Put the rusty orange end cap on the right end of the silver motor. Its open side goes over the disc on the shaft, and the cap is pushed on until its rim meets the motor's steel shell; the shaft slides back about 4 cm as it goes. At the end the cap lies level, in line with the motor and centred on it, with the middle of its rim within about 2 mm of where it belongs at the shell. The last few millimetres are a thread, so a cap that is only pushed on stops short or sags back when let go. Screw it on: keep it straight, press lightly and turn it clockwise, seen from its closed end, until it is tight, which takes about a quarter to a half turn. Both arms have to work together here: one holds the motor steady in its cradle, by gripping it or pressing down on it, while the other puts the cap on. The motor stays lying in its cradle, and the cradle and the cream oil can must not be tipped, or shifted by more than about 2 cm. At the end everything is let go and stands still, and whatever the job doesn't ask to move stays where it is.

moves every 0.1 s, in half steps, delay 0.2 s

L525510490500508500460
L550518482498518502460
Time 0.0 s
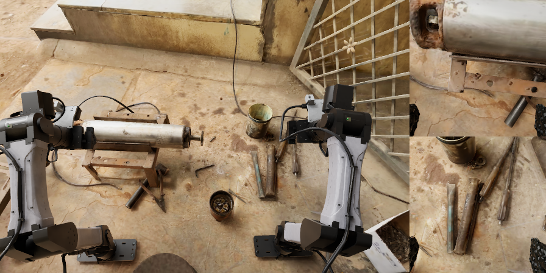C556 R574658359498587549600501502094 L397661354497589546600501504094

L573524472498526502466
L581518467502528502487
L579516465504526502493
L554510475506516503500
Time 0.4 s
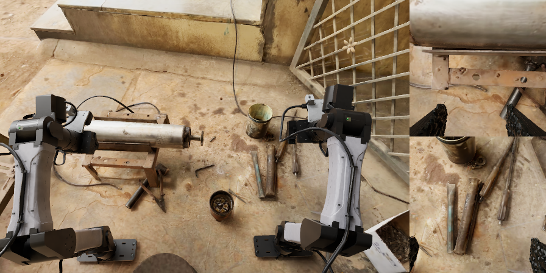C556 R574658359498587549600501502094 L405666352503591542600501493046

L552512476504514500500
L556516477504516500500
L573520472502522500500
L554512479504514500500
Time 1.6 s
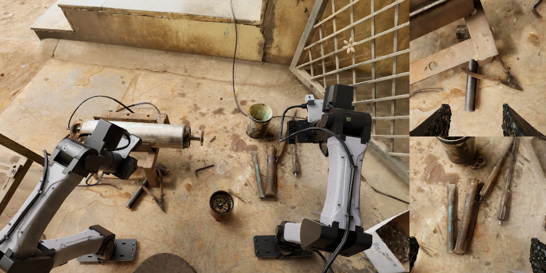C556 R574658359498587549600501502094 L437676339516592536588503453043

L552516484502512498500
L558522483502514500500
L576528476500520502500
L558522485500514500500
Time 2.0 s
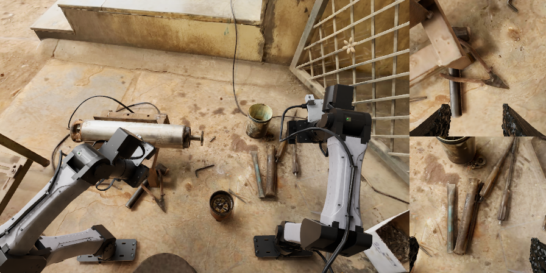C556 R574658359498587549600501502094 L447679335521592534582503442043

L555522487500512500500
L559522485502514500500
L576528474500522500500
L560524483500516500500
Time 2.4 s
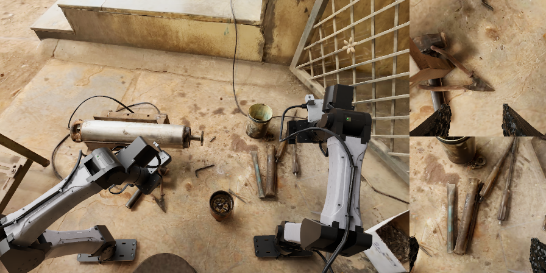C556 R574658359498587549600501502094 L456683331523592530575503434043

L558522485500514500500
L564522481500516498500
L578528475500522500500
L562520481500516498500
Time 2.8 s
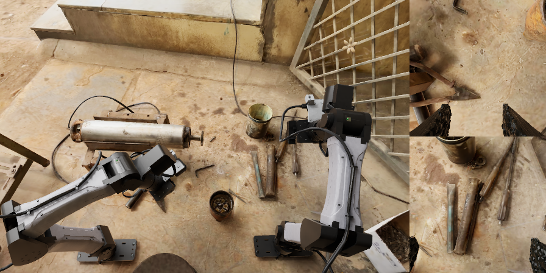C556 R574658359498587549600501502094 L468687327526593526565503424043

L562518483500518498500
L568516480500520496500
L585520473498528498500
L570510478500522496500
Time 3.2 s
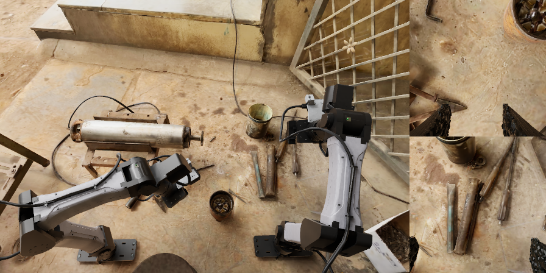C556 R574658359498587549600501502094 L477692323527594522556503418043

L574502480501524494500
L580500477501528492500
L591506472499532492500
L577506472497528494500
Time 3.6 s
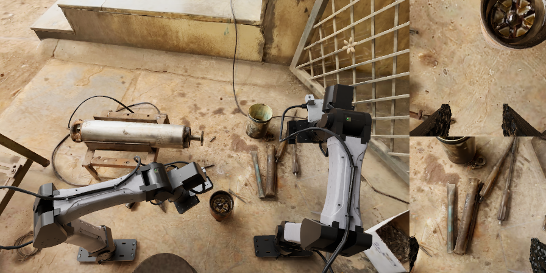C556 R574658359498587549600501502094 L487697320527595518547504412043

L566502476497524494500
L562496477497522492500
L558496477499522494500
L552498478497520494500
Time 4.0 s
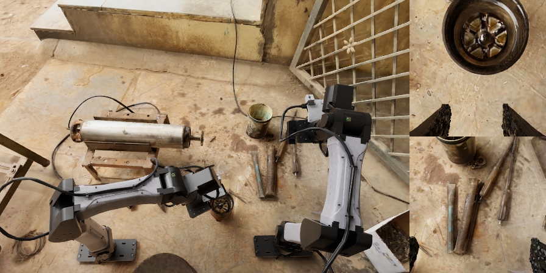C556 R574658359498587549600501502094 L495701317528595515538503407043

L544496480496516496500
L540494483497514494500
L536494483497514494500
L534494483496514496500
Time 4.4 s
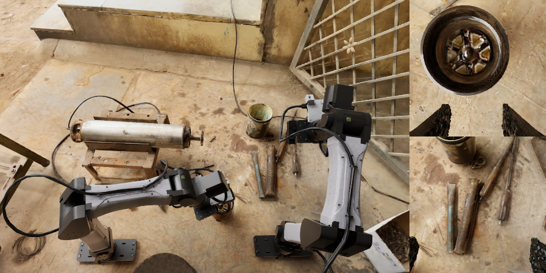C556 R574658359498587549600501502094 L502703315529595512531503405043

L534494483496514496500
L534494483496512496500
L527494484496510496500
L523492486498508496500
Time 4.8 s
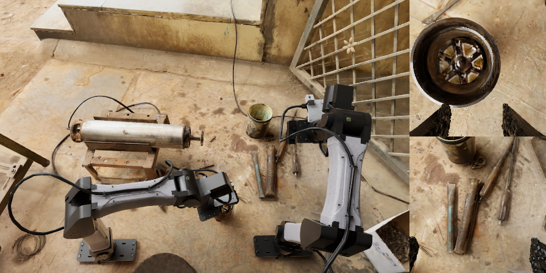C556 R574658359498587549600501502094 L505703314530595511527502404043

L519490490498508496500
L517488489498508496500
L517488491498506496500
L517488491498506496500
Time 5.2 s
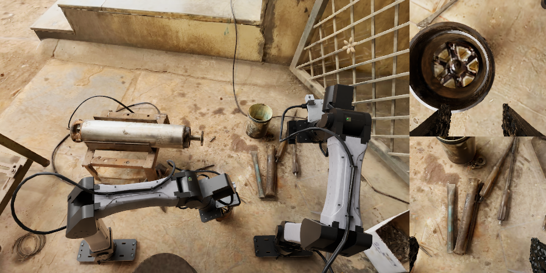C556 R574658359498587549600501502094 L506704313530595510525502403043

L515490491496506496500
L515490491496506496500
L515490491496506496500
L515490491498506496500
L515490491498506496500
L515490491498506496500
L515490491498506496500
L515490491498506496500
L513492493498504496500
L508496495
L504500496
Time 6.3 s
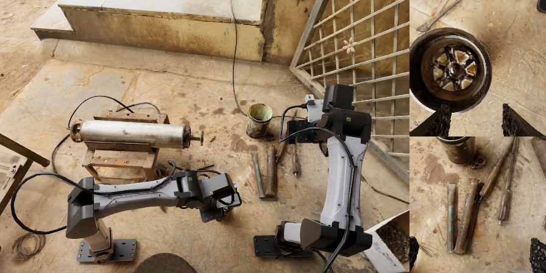C556 R574658359498587549600501502094 L507703313532594510524502403043

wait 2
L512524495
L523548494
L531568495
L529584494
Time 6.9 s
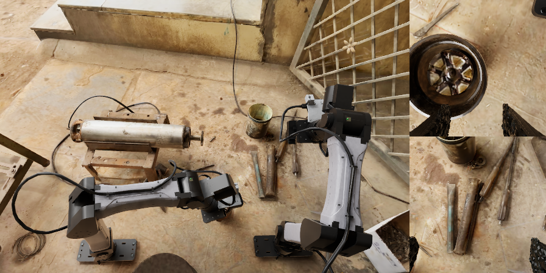C556 R574658359498587549600501502094 L509703312533594509523501403043

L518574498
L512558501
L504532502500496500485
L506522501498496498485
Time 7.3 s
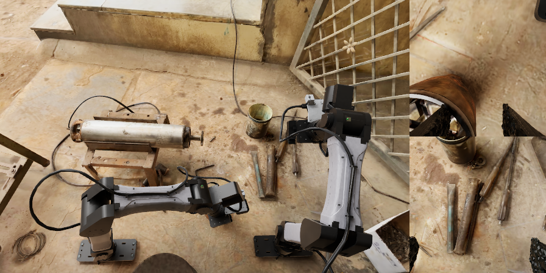C556 R574658359498587549600501502094 L514713311532594508521502402043

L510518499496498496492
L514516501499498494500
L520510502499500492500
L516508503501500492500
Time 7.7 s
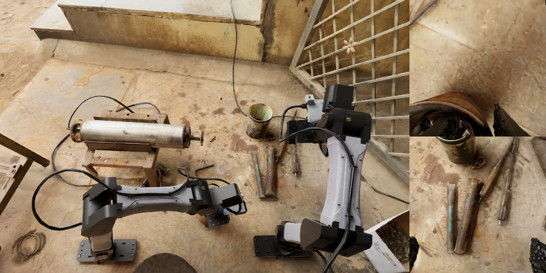C556 R574658359498587549600501502094 L512716311528595508522502403030

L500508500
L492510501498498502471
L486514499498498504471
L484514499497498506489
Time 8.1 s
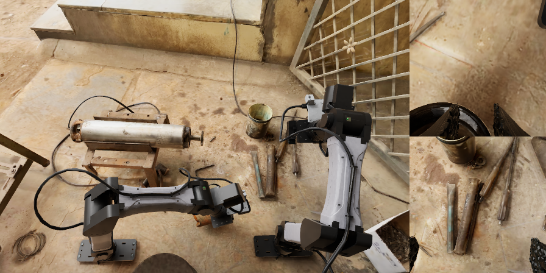C556 R574658359498587549600501502094 L516715311535593509522501402021

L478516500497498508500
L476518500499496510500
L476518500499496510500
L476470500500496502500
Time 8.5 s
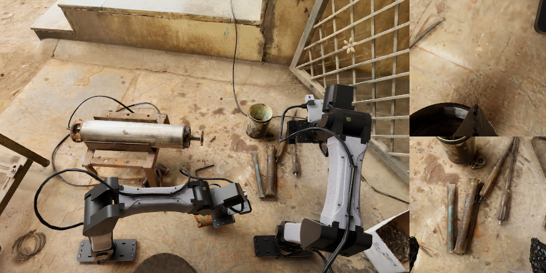C556 R574658359498587549600501502094 L517715311536593508521500402000

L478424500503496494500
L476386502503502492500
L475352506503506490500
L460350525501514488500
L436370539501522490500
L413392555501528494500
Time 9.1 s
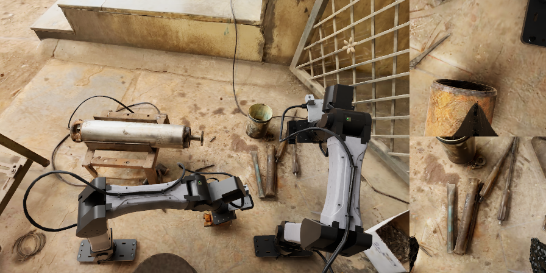C556 R574658359498587549600501502094 L519700311542590509519501402000

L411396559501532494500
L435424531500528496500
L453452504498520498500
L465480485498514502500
